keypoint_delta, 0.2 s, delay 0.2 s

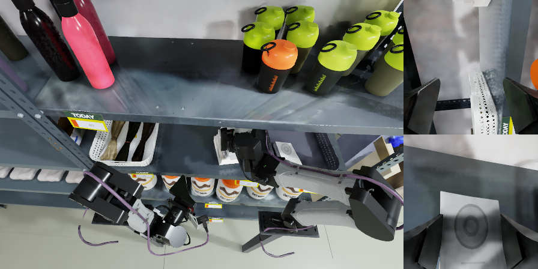R 123 665 454, -14 25 96, 99 -3 16, 72. L -65 747 281, 49 8 87, -5 100 -6, 87. Camera 820, 0 83 56, 100 0 0

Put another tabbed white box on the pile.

R498495501538490508460495495 L500500500500505500500496500
